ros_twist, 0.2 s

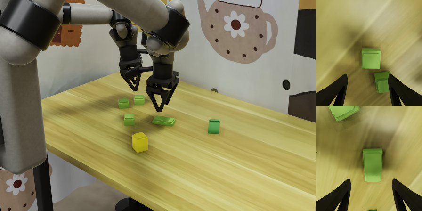R 490 -35 62, -2 0 -100, 95 31 -2, 55. L 551 126 65, 9 -14 -99, -78 -63 2, 55. Camera -566 -865 685, 71 57 -42, 63 -78 0

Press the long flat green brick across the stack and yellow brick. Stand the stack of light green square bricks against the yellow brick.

right_twist: {linear: {x: 0.005, y: 0.001, z: -0.014}, angular: {x: 0.00, y: 0.00, z: 0.00}}
right_gripper: {position: 0.056}
left_twist: {linear: {x: 0.007, y: 0.001, z: -0.020}, angular: {x: 0.00, y: 0.02, z: 0.02}}
left_gripper: {position: 0.056}
